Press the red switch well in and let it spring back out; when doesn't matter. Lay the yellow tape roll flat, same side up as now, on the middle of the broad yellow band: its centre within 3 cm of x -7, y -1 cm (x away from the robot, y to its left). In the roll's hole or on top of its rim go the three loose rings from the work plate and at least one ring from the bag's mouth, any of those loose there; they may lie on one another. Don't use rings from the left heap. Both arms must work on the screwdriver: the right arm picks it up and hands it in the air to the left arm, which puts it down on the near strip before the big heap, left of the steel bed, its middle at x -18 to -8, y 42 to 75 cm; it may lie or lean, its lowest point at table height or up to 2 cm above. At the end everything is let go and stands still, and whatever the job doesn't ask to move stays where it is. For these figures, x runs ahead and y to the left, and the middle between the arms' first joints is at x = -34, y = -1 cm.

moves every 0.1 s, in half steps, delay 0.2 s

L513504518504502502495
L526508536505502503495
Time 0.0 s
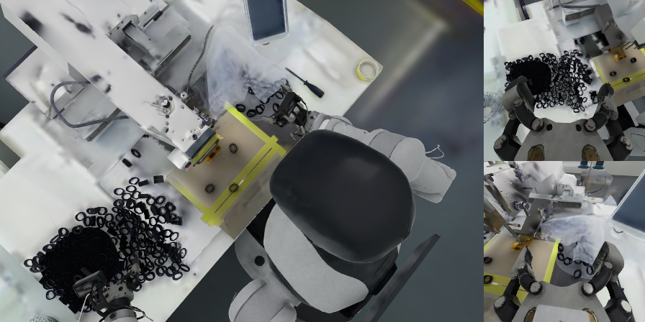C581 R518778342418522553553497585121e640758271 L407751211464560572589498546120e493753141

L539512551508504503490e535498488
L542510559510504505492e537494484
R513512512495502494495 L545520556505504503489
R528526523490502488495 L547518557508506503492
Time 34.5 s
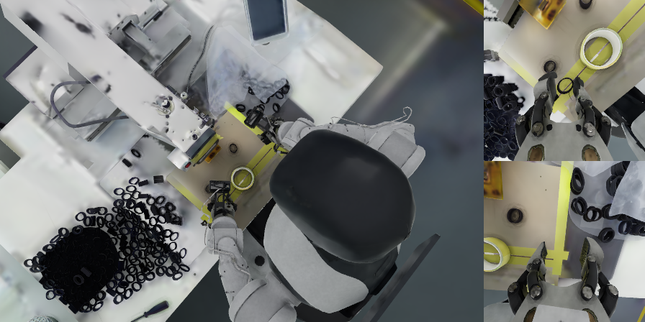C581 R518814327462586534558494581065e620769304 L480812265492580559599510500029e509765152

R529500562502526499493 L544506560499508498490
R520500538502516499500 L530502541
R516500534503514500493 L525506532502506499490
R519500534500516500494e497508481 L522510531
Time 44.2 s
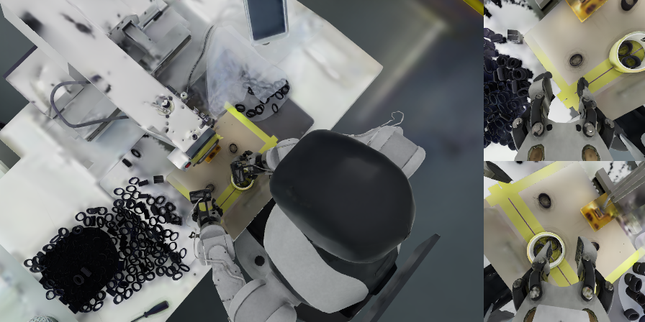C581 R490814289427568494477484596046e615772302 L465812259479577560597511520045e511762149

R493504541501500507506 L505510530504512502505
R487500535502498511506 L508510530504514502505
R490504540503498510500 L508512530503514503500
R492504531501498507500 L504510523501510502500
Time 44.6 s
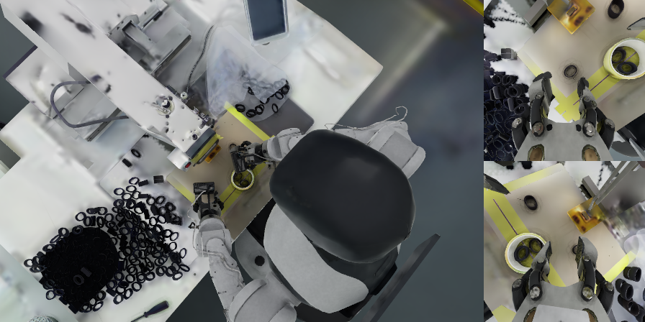C581 R488814298421561493477481596049e617770305 L466813266485575565599512509048e507764152

R494500526501500507500 L504508520503508500500
R494500521 L504506517503508500500
R497502518501498504500 L506506513501506502500
R495500515 L505506512501504502500
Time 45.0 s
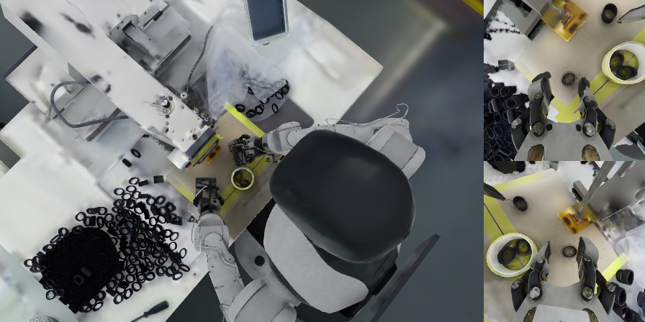C581 R486815303418557493477479595051e617769307 L467815271488573567599513503050e504766155

R497500515501500502500 L503506510500504500500
R495498512501500504500 L503504510500506500500
R495498512 L505504512
R498500513 L505504509
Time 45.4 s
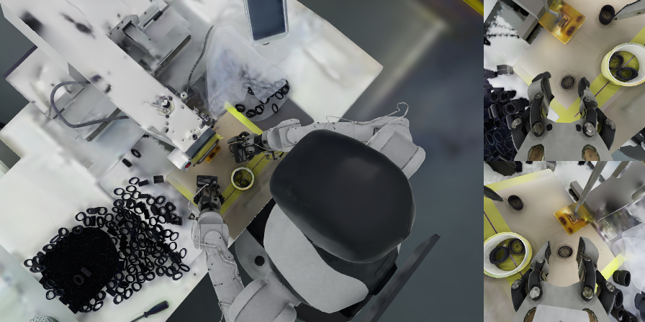C581 R485815306417555493477478595051e617769308 L467815272490573568599514500050e503766156

R498498510 L504504507
R498498504 L504502505
L503502503
hold
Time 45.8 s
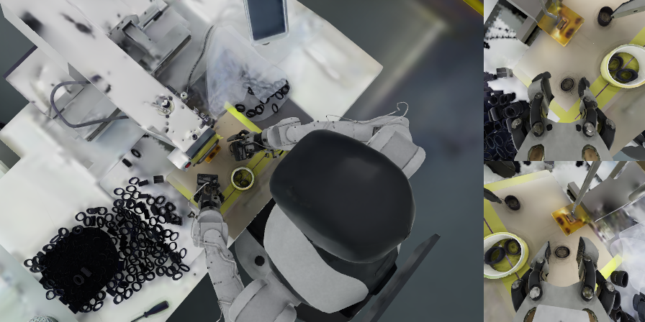C581 R485815307416554493477478595051e617768309 L467816274490573568599514499050e502767157

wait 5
R500514500500500503500 L501516502502502499500
R500530500 L503530503
R502538499 L502536499500502500500
R502532496 L503528500
R500526497 L502526499
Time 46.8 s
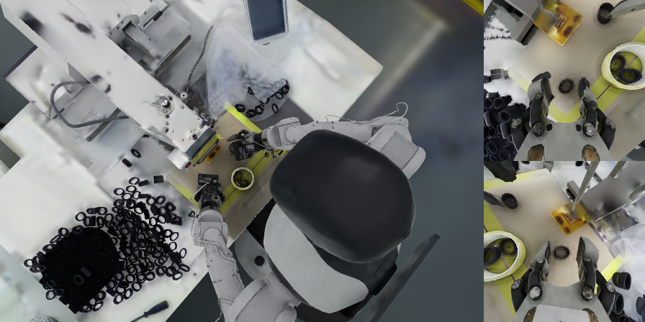C581 R485818308415553493478477595051e616769308 L468819274492572569599514498050e502767157

R500524500 L499524498
R500516500501500502460 L499514498499500498460
R500506500501500502460 L499506498500500500460
R500504497500500500471 L500500500500500500471
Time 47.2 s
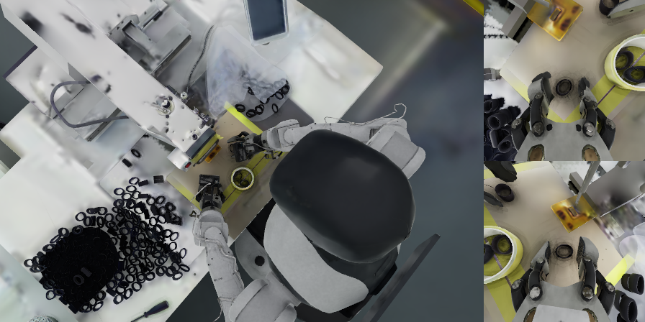C581 R485823308415553493478477595046e616770307 L468824274492572569599514497044e502767157

R500504497499500498479 L500502500500500500480
R500482497499500498480 L500480500500500500480
R502460499500500500480 L500456500500500500480
R500444500 L498442501
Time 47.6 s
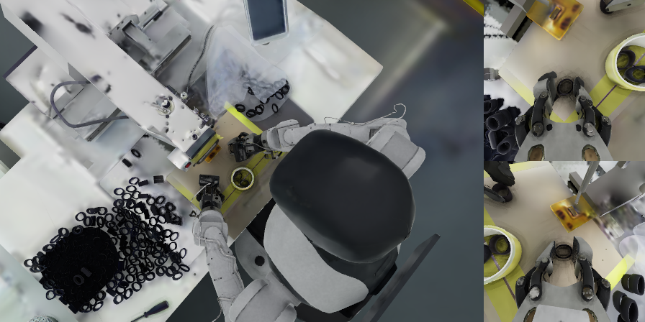C581 R485823308415552493478477595031e615770307 L468825274492572569599514497030e502767158

R500444500 L496444498
R499466498 L496466498
R500486500 L494484500
L497498497
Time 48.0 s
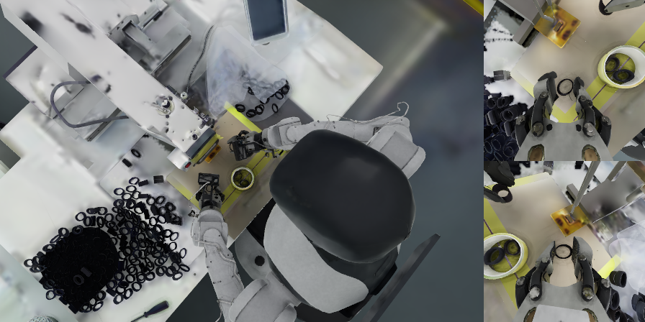C581 R485813307415552493478477595031e617768309 L469815274492572569599513497030e502767157

L497498500
L497498500
L497498500
L497498500
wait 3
R505500478
R512500456
R516500436
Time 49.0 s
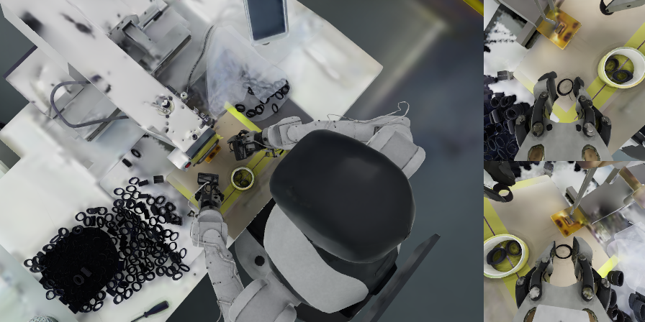C581 R485813307415552493478477595031e618768308 L468814274492572569599514497030e501767157

R519500431
R520500428499498498490
R518500426
R518498429
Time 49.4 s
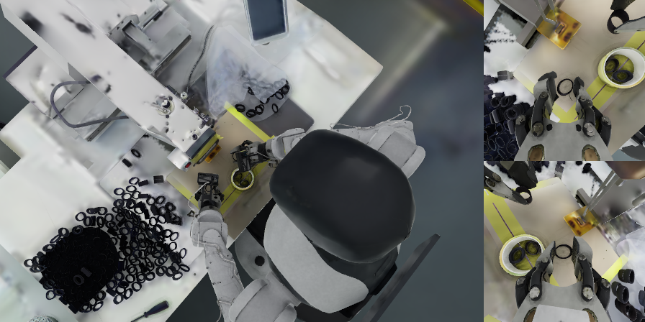C581 R488813296415552493478476595031e621768304 L468814274492572569599514497030e501767157

R516498433
R511500454
R508502464
R510502468
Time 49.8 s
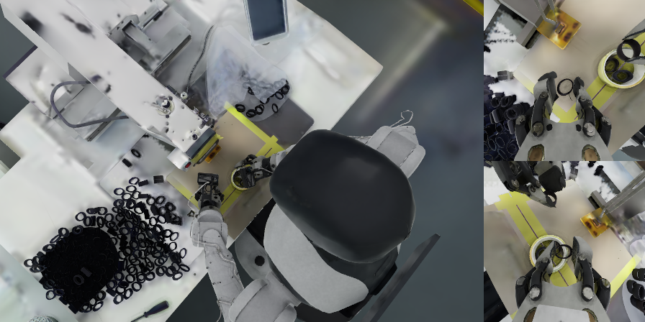C581 R491812285415553493477477595031e623768300 L468814274492572569599514497030e501767157

R510504465
R506502471
R503502482
R502506487
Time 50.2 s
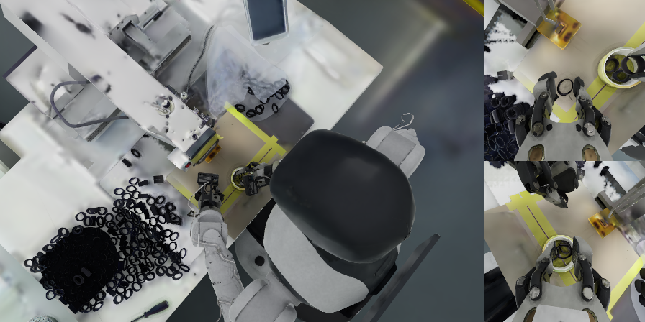C581 R493813278416553492477477595031e624769297 L468814274492572569599514497030e501767157

R501510492
R502514490
R501514492
R501514492
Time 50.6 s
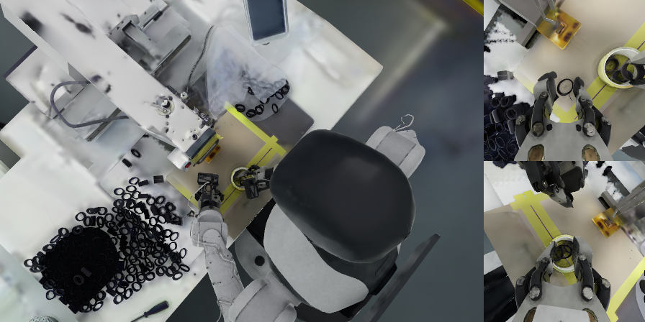C581 R494814275415553492477477595031e625769296 L468814274492572569599514497030e501767157

R500510494500500497517
R502504496500500497517
R499500498500500500514
hold
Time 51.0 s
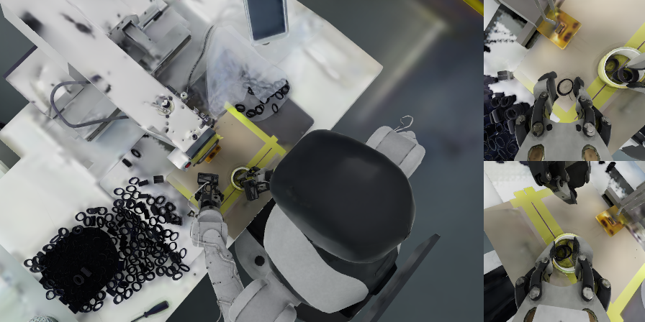C581 R494817274416554492477477595038e624769295 L468814274492572569599514497030e501767157

hold
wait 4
R506486510500504497500
R513472521499508496500
R521474540496512493500
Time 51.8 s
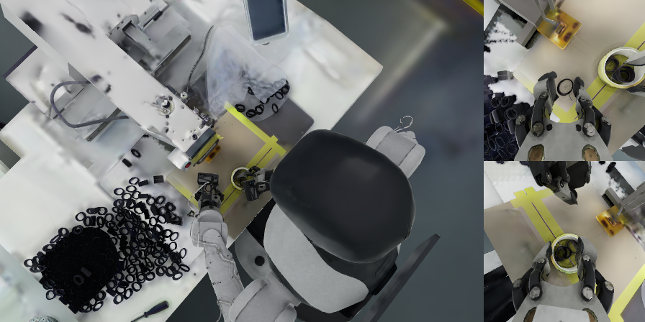C581 R494816274416554493477477595046e625769296 L468814274492572569599514497030e501767157

R530488553497514490500
R534494561498516489500
R535494559497516487500
R535494559497516487500 L521498509
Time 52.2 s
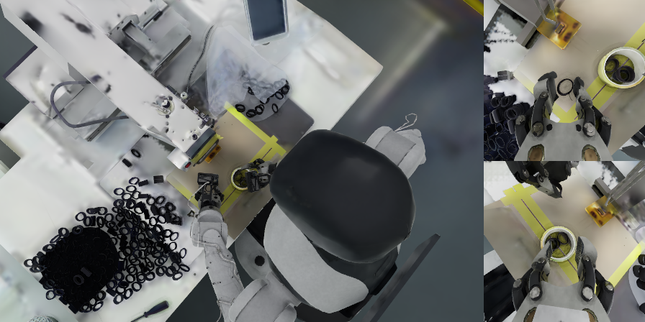C581 R498813281419558498483480596046e627767297 L468814274492572569599514497030e501767157

R534494561497516487500 L543498519500502500490
R534494561497516487500 L567498529500506497490
R534494561498516489500 L573498530500506497490
R534494561498516489500 L576496533500506497490
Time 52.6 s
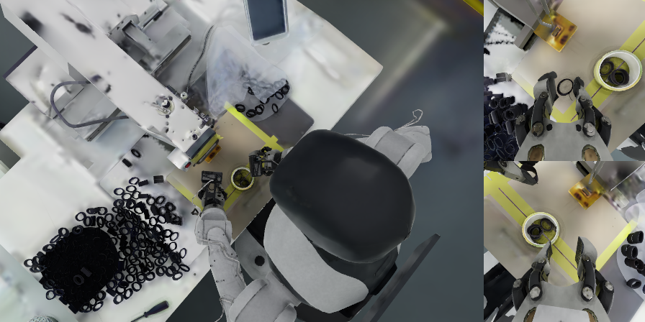C581 R506812295426567506494484599046e631763299 L472814276492572569599515496030e503768158

R533494556498516489500 L573498532
R520494536499510493500 L548498522
R516496528498508494500 L540500519502504499490
R519498531496508493500 L537504516
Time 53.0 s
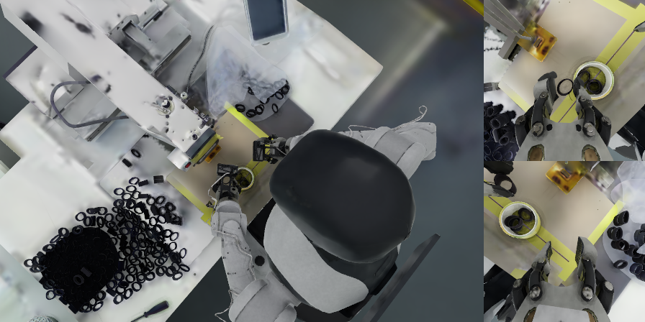C581 R512812305432572512503486599046e634761301 L484814281494573568599514494030e507769161

R519496534499510493500 L541506517
R514496525500508494500e503498495 L535506513500504497490
R512496516499504496500 L525510508
R510498515497504497500 L515512505
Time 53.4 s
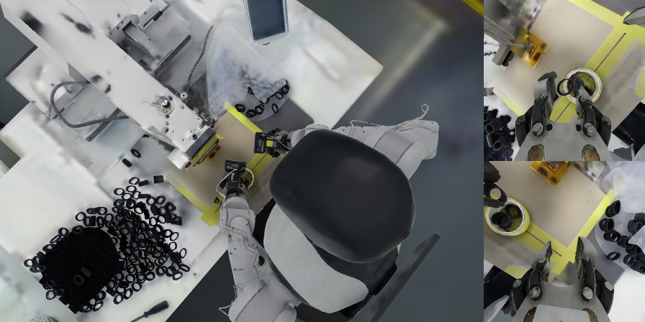C581 R515811312437576516509487599046e635759303 L491814285495572569599514492030e509770163

R509498513 L512512505
R508498512500504497500 L510510505
R506498510 L508510503
R505496509 L508510503
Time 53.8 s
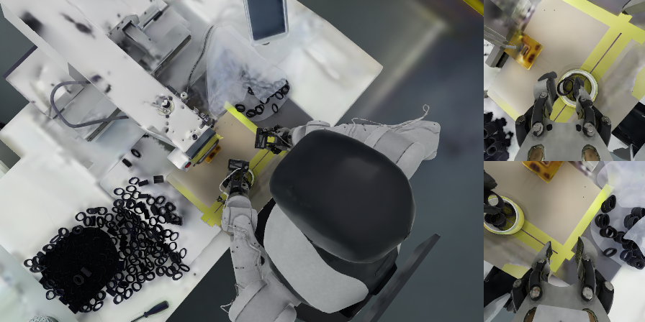C581 R517811315439577517511488599046e635759302 L493816286496572569599514491030e510770164

R505498509499502498500 L511510504
R505498506 L511508504
R501498504 L508504503499500498517
L507504502500500500517
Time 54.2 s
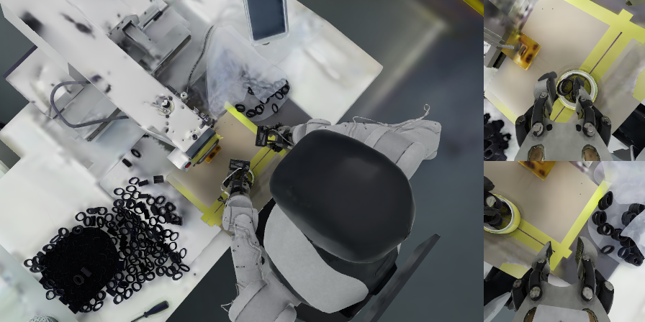C581 R518811316440578517513488598046e635759303 L494817286496572569599514491030e510770164

L506502500500500500514
L507504499
L506504500
L506502500
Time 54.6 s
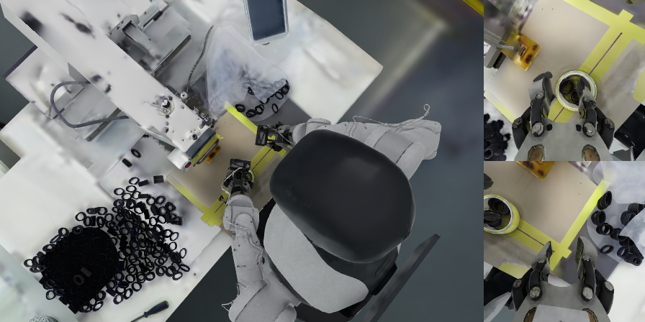C581 R518811317440578518513488598046e635759303 L494817286495572569599514492045e510771165

hold
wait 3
L496478495
L493458492
L477444483
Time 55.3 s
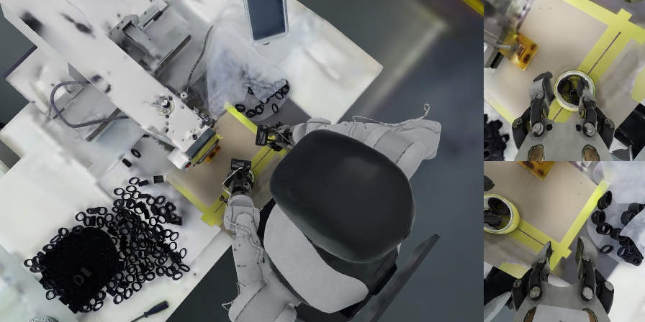C581 R518811317440578517513488598046e635759303 L495817286496573568599514491045e510770164

L467446471
L463454466
L467460468
L477478480
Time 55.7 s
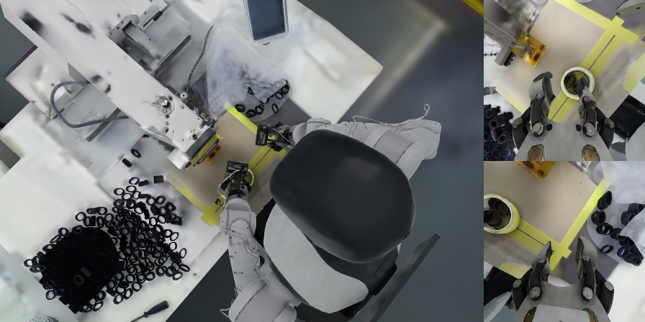C581 R518811317440578517513488598046e635759303 L491808282497573568599513491045e510769162

L488492492
hold
hold
L497498500
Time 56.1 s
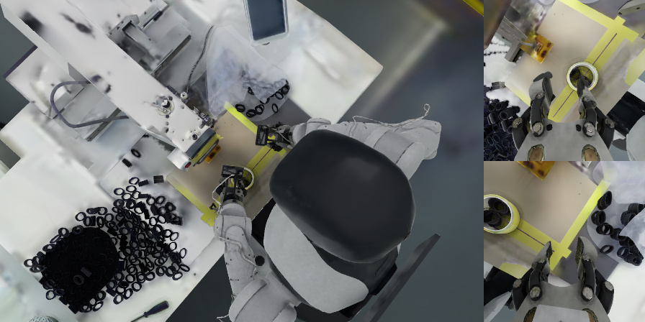C581 R518811317440578517513488598046e635759303 L488804279496573569599514491045e508768159

L497498500
hold
hold
hold
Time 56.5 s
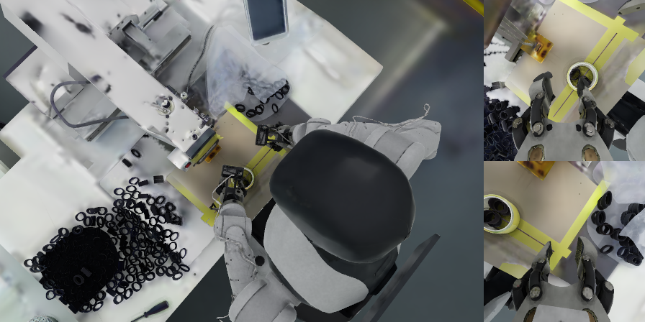C581 R518811317440578517513488598046e635759303 L488804279496573569599514491045e508768159

hold
hold
hold
hold
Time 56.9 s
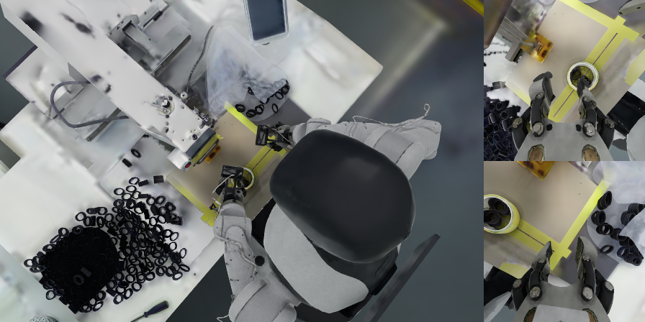C581 R518811317440578517513488598046e635759303 L488804279496573569599514491045e508768159

hold
hold
hold
hold
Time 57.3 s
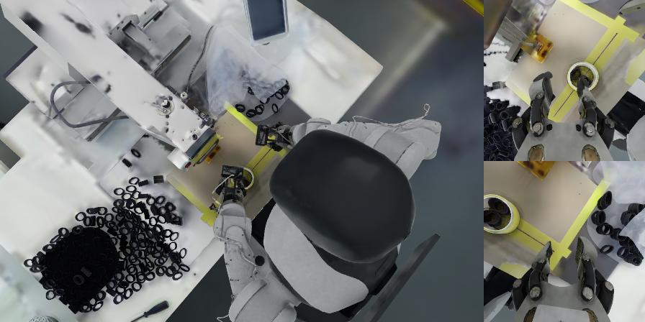C581 R518811317440578517513488598046e635759303 L488804279496573569599514491045e508768159

done
